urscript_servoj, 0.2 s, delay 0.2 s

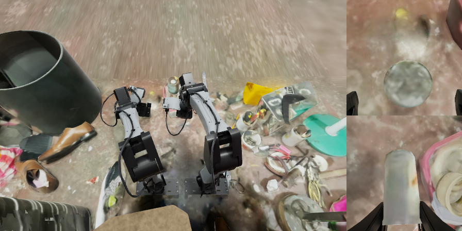R joints 14 90 75 -61 -11 -71, 316 2 168, 19 25 -95, 98 -8 17, 32. L joints 23 87 59 -28 21 28, 375 204 137, 62 -13 -78, -21 -98 0, 91. Camera -123 26 923, 49 1 -87, -1 -100 -2
servoj([0.2504, 1.5766, 1.3165, -1.0572, -0.1993, -1.2408]) # right
rq_move(171) # right
servoj([0.3983, 1.5205, 1.0265, -0.4825, 0.3653, 0.4932]) # left
rq_move(19) # left

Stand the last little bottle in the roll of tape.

servoj([0.3312, 1.7904, 1.6928, -1.3450, 0.0905, -1.3562]) # right
rq_move(209) # right
servoj([0.5489, 1.6404, 1.0785, -0.6276, 0.5876, 0.9431]) # left
rq_move(17) # left
